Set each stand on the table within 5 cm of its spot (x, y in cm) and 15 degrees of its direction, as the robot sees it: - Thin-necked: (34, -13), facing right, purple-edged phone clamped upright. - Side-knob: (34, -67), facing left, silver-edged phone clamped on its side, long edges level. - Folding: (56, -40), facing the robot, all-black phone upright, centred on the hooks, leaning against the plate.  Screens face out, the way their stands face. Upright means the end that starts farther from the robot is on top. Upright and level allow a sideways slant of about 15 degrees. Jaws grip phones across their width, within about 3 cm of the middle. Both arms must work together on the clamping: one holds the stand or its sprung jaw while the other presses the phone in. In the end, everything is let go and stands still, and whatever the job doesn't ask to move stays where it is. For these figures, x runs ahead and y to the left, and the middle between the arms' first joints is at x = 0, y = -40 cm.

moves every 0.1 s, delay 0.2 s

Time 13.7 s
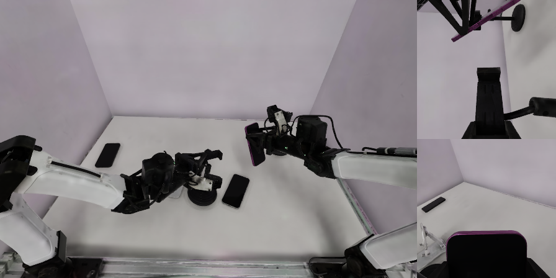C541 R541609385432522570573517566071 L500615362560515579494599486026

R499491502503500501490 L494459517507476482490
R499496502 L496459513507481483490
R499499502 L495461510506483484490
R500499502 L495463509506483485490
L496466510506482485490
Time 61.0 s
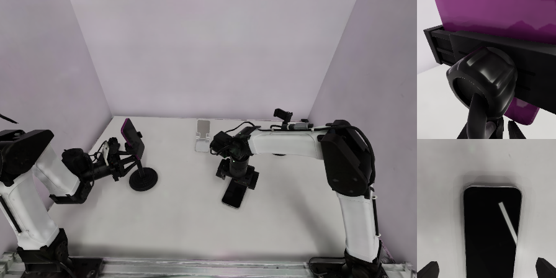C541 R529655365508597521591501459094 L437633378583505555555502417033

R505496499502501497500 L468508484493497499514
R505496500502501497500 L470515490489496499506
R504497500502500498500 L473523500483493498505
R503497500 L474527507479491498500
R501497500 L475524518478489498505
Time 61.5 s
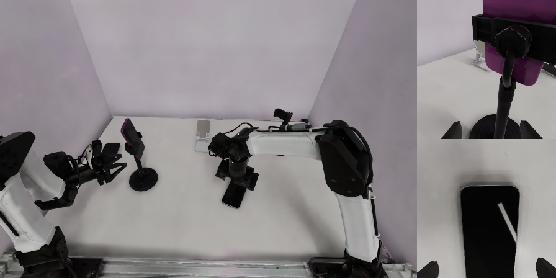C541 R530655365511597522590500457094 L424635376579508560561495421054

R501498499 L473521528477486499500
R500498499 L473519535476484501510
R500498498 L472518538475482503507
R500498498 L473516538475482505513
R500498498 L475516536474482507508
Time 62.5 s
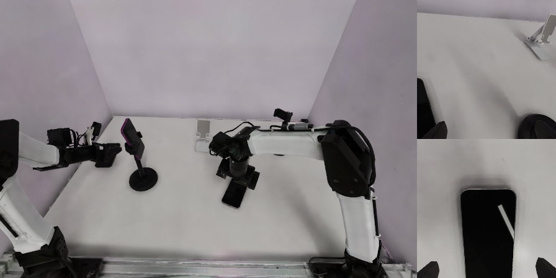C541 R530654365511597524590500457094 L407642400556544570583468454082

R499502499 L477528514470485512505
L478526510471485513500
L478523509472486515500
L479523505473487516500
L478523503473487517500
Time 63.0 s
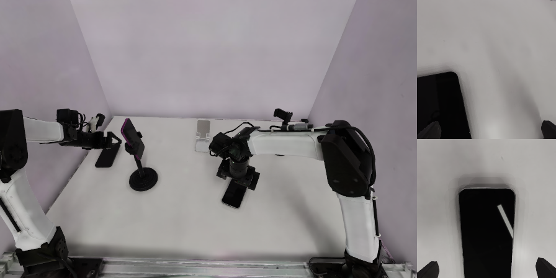C541 R530654365511597523590500457094 L399645411538569562593470477092

L483522496479490513500
L483522494480491513500
L484520493481492513500
L485516499483493513500
L489513498487494510500
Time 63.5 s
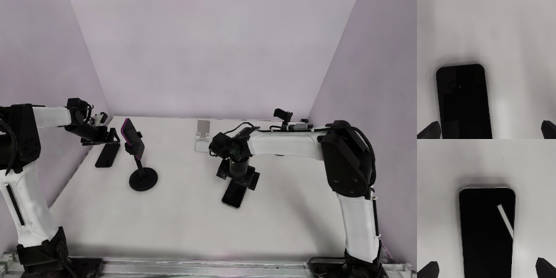C541 R530654365511597523590500457094 L393648414520586547598482492092

L491513495488495509500
L490514495489495508500
L489513499489495509500
L489513500489495510500
L490512499489496509500
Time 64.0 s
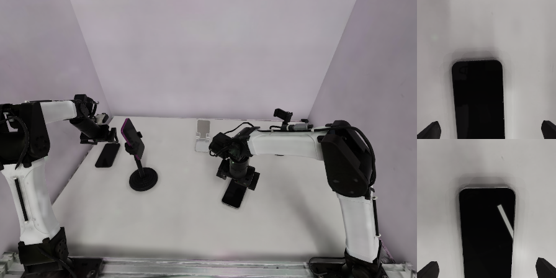C541 R530654365511597523590500457094 L390650416509593536600491499092

L493510497491497507500
L495509495493497505500
L497508494495498504500
L498507496497498503500
L499507498498499503500
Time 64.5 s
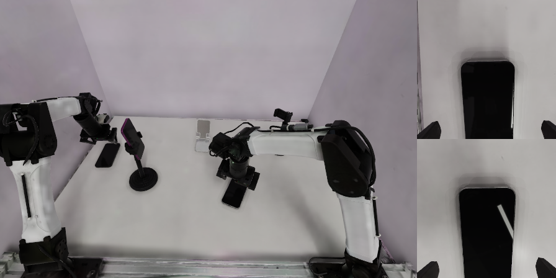C541 R530654365511597523590500457094 L388652416502596529600498501092

L499506499498499503500
L499506499498499502500
L499506499
L498504499
hold
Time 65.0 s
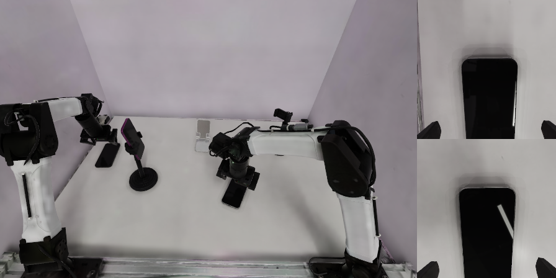C541 R530654365511597523590500457094 L388653416499596527600500502092

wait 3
R500511501 L501508501
R501519501 L502516501
R501521500 L502518501
R502523499 L502523500
R501519500 L502523500
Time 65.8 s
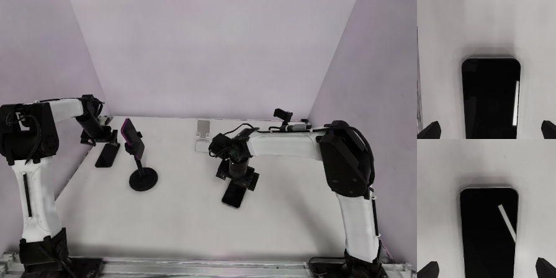C541 R530656365511597524590500457094 L388655416499596527600500503092

R501517501501500500500 L503520501
R501514501 L502517502
R502513500 L502515502
R502513500 L503515501
R502513500 L503515500
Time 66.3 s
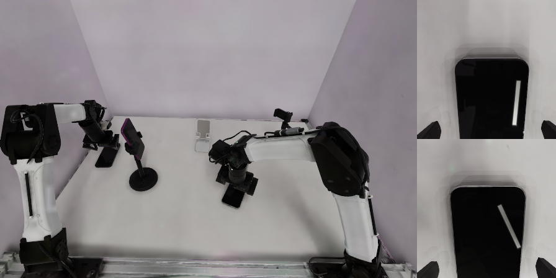C541 R530662365511597523590500457094 L388660416499596526600500503092

R502514500 L503516499
R503512499 L502515499
R503509499 L502512499
R503506499 L502509499
R503505499 L502507500
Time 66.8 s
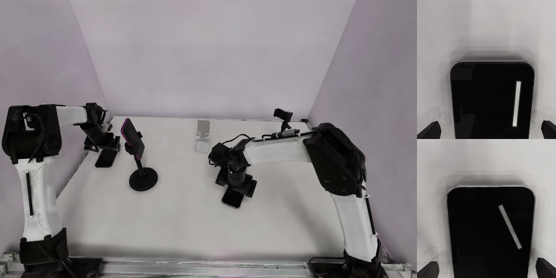C541 R530666365511597524590501457094 L388663416499596527600500503092

R503504499 L503507499
R504504499 L503507499
R504504499 L502506498
R503503499 L502504499
R502501500
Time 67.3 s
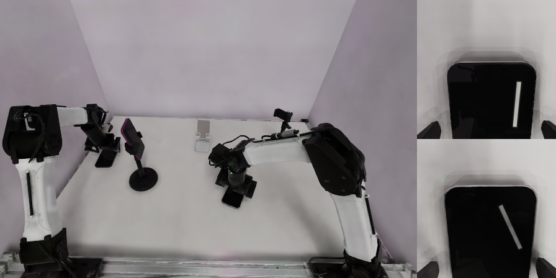C541 R530666365511597524590501457094 L388665416499596527600500503092

hold
hold
hold
hold
hold
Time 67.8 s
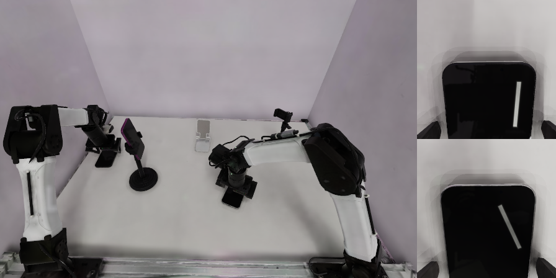C541 R530667365511597523590500457094 L388665416499596527600500503092

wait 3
R501501500500500499460 L500500499499500500460
R501501500500500499460 L500500499499500500460
R500501500500500500460 L500500500500500500460
R500501500500500500460 L500500500500500500460
R500500500500500500460 L500500500500500500460
R500501500500500500460 L500500500500500500460
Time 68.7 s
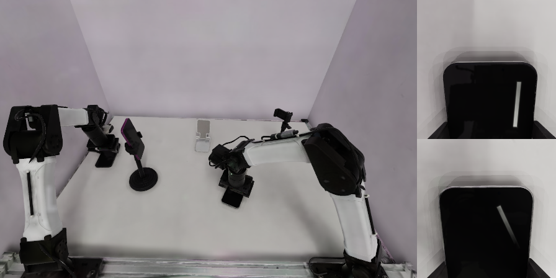C541 R530667365511596524590500457071 L388665416499596527600500503071

R499480500501500501490 L500486500
R498460501502500503490 L500472499
R492445498503500504490 L500459499
R484430495504501506490 L500446501
R469431489505502508490 L499450505503500500490
R460439481504503508490 L499458505505500500490
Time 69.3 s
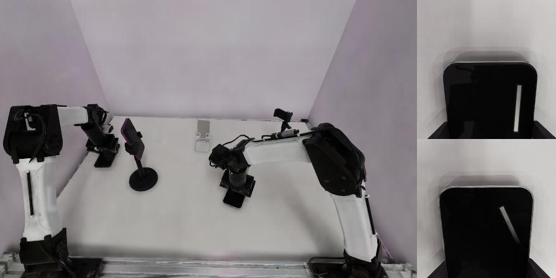C541 R531663364514597522590497458071 L388663414500597523600500503072

R468456480502504506490 L499467503505500500490
R471470477500505504490 L500471503505500500490
R473480476499507502490 L499470505506500501490
R468485474499508502490 L499470507507500501490
R463488471499508503490 L499471508507500501490
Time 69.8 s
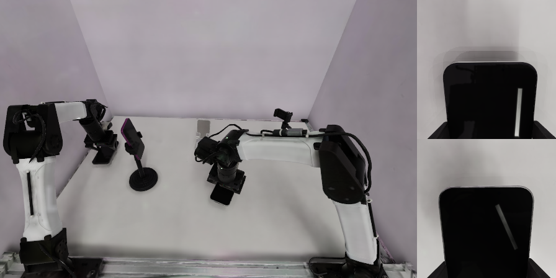C541 R518650358508596525591503458071 L389659414500598521600500503072

R463487469500508504490 L499476508506500501490
R471486476500508504490 L499486506504500500490
R477493480500508504490 L500498502
R481501483500508503490 L500506499
R487511489499507502490 L500507498
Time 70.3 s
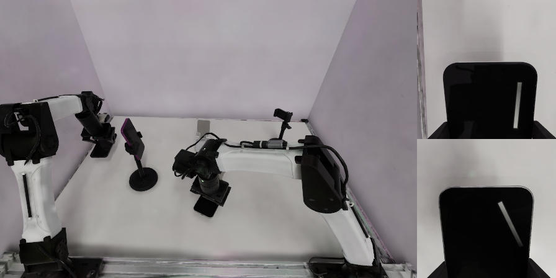C541 R505652347509597524589503455071 L388650416499596528600500503072

R490516493499505501490 L500507498
R492508498500504503490 L500507498
R492506500500504504490 L500507499
R493505500500503504490 L500507499
R495507500500503503490 L500506498
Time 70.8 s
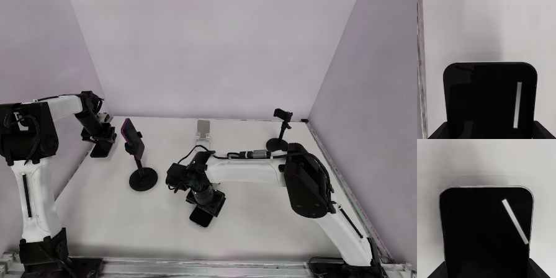C541 R503660343513597523587500451071 L388650416499596528600500503072

R496506499500502502490 L500506499
R497504499500502502490 L500506499
R496500499500502503490 L499506499
R496500499500502503490 L500506499
R496501499500502503490 L500506499
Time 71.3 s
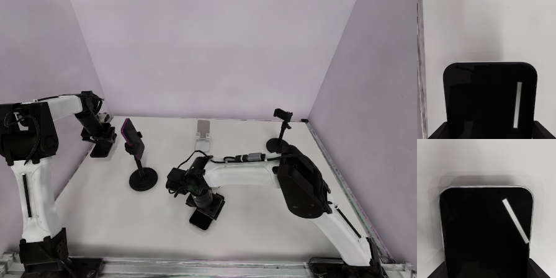C541 R503665343514597522587499451071 L388650416499596528600500503072

R496502499500502502490 L500505499
R496501499500502502490 L500503499
R496500499500502502490
R496500499500502502490
R496499499500502502490
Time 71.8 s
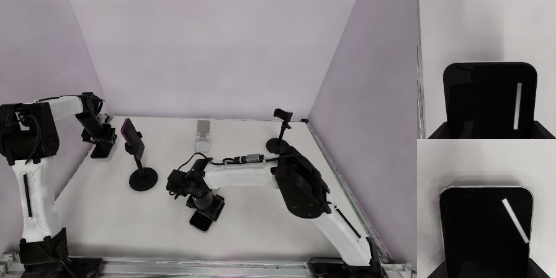C541 R503667343514596522587499451071 L388652416499596526600500503072

R496499499500502502490
R496499499500502502490
R496499499
R496499499
R497499499
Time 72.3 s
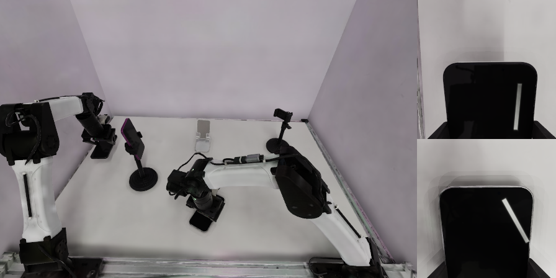C541 R503667343514596522586499450071 L388652416499597526600500503072

R497499500
R497499499
R497499499
R498499499
R498499499
R498499499
R498499499
R498499499
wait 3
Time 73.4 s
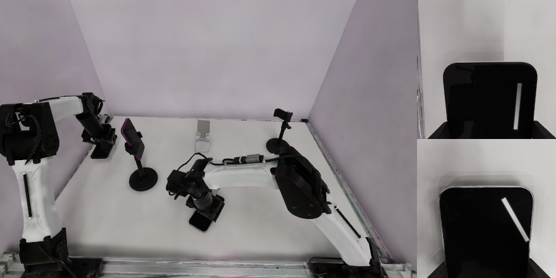C541 R502667343514596523586500449071 L388652416499596526600500503072

hold
hold
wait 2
R501500500500500500525 L513493504502503502490
R501500500500500500525 L526486509505505504490
R501500500500500500523 L537480513507507505490
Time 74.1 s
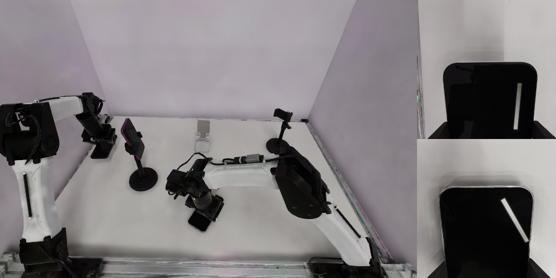C541 R502667343513597522586500449071 L388652416499596526600500503072

R504500500 L531480512507506504490
R504500501 L530475512508505505490
R504500501 L527469514510503505490
R504500500 L530463517513503506490
R504500500 L535456520515504506490
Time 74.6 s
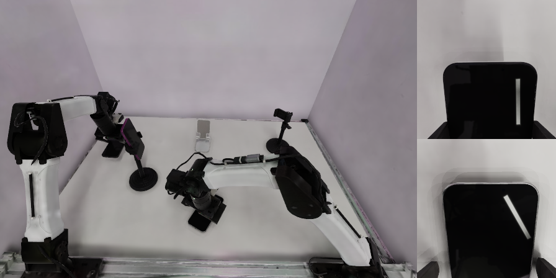C541 R501667343511597522586501449094 L401652418499596528600503493072

R504500500 L541450522517505505490
R504500500 L541446524519505505490
R504490500 L538445523520504504490
R505480500 L536445522520503504490
R505470500 L536444522521502503490
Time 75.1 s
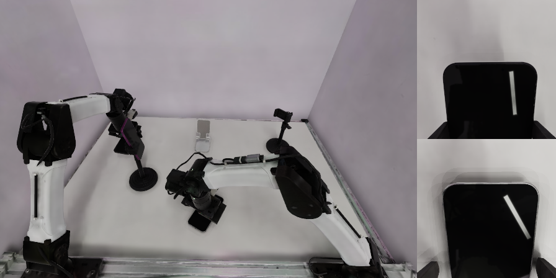C541 R501667343511597522586501449094 L416647421496593536598510485072

R506463507499498501500 L537443522522502503490
R507458513499497503500 L538442521522502502490
R512456517498496503500 L539441521523502501490
R518455524496494505500 L540441522524501500490
R523457530494492507500 L541442522525501500490
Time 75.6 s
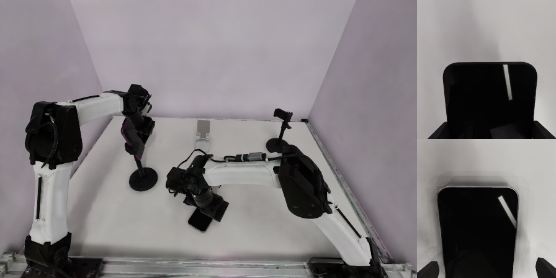C541 R504663343515597520587496450094 L432640425495587548596517479072

R527460531493491507500 L541444522526500499490
R531465529493489507500 L542446522527499498490
R532470527493487507500 L541449523527499496490
R533473525493485508500 L541453523527498495490
R522477518495487508500 L528460520523497496490
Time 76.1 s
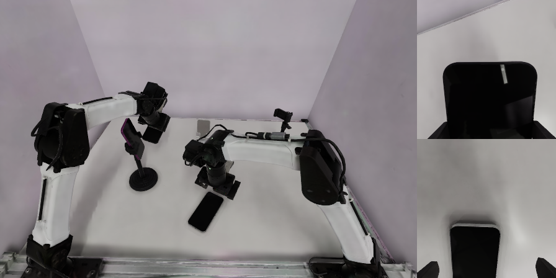C541 R515652355510599513590497456094 L450632429498576565595522477072

R521476520497487509491 L527466518522497495490
R520475521499487511491 L528473517522497495490
R525474525499486512493 L533478517523497494490
R519475523501489511500 L528480514519497495490
R519473526503489512492 L530481514520497493490
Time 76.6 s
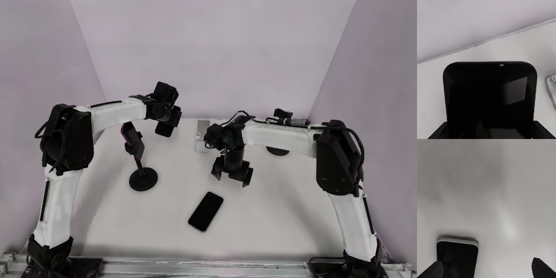C541 R526647362504600506594498466086 L462625432502562578595523480072

R519474524504488513493 L529484513520496492490
R524473526505487514495 L531485513521495491490
R519475523505490512500 L525486511518496493490
R520473526508489513493 L526484509518496491490
R519474526509487513493 L526482508519496490490
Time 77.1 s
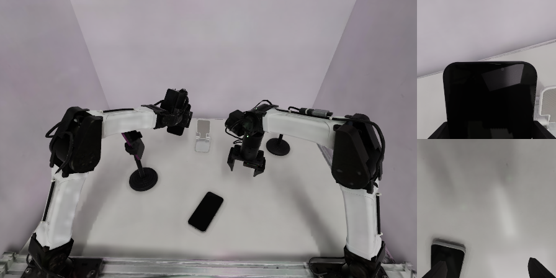C541 R536643370495600504596506473079 L473624434505550587596521482072

R524472528510486514495 L528480509521496488490
R517474524510489512500 L523482508518496490490
R519472526512489512493 L524485506518497489490
R519472525514487512493 L524484505519497488490
R523470528515485513495 L526484505520497486490
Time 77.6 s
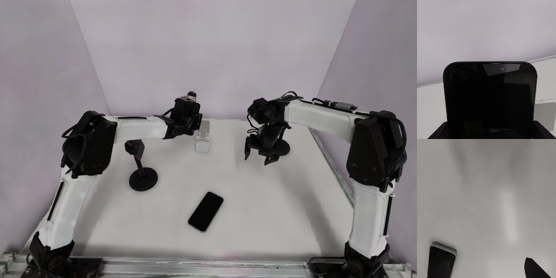C541 R548637379485598509597516481070 L484625435509536593597517484072

R530467532518486512500 L528487503521497485490
R531466533521485511500 L529489501521498484490
R528466530522484511500 L527487501521498483490
R528466530523484509495 L518483502518498486490
R529465531524485509495 L508477503514497489490
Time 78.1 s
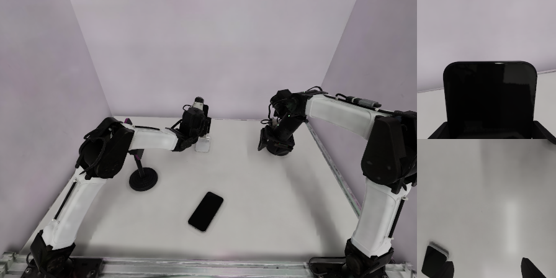C541 R560632386476595517596526493065 L493628435512521597599509486072

R529466531524486507500 L502470503512497491490
R529465530526485506500 L499467504510497491490
R529463531528484505500 L500470503509497492490
R523465527526485504500 L500473503508498493490
R522462528528484502500 L501475503507498494490
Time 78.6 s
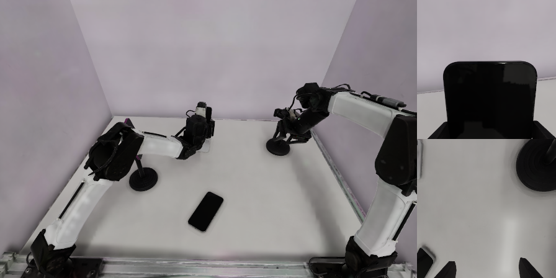C541 R574627395467590530595531509061 L497630435513513598599505487072

R519462528529484501500 L502479502506499495490
R514465524526486501500 L502486501504499497490
R513465523526486500500 L501495500
R510465522525486500500 L501501499
R509465521525486499500 L502504499
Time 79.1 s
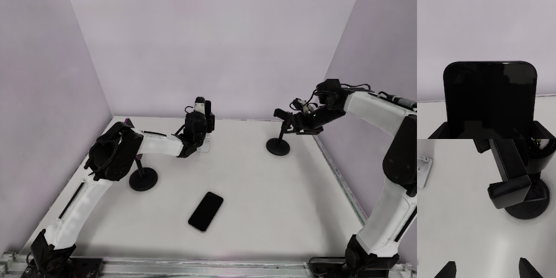C541 R583622402463582543592528526061 L496622436510505599599499490072

R507468518522488500500 L502504499
R505469517521489500500 L502504499
R503470515520490500500 L501504499
R503471515519491500500 L501504500
R504471514519491499500 L500504500
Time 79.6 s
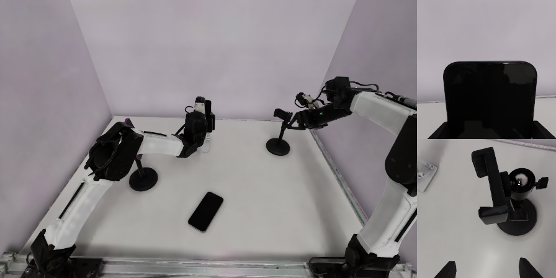C541 R587618407459576551589522540061 L497622436510504599599499490072

R505471514518492499500 L500504500
R505472514518492499500 L500503500
R504473512516493500500 L500503500
R502474510515494501500 L500503500
R500476508513495501500 L500503500
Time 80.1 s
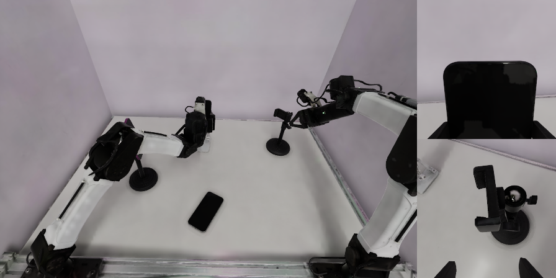C541 R589616410457572555587515547061 L497622436510505599599499490072

R500477508512496501500
R500478507511496501500
R500479506510496501500
R500480505509497501500
R500483503507498501500
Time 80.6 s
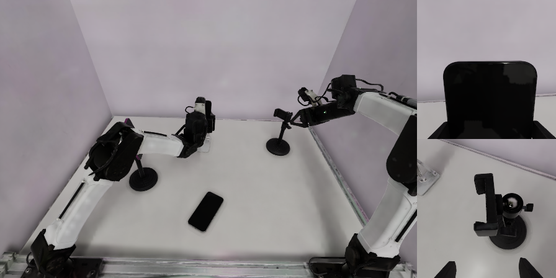C541 R589615411456569557586514550061 L497623436510505599599500490072

R499487502505499501500
R499494501
hold
R501504500
R501504500
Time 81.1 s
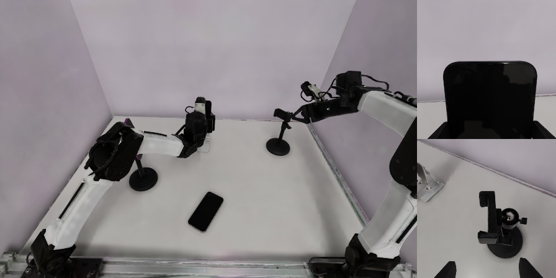C541 R589609412453564561584511553061 L497623436510505599599500490072

R501504500
R501504500
R501504500
R501504500
R501504499
R501504499
R501504499
R495511506 L500506504
R490517512 L501512508499500500490
R486522517 L501517512
R485524520 L502516515
R483521520 L503512514500500499490
R485515518 L501505513
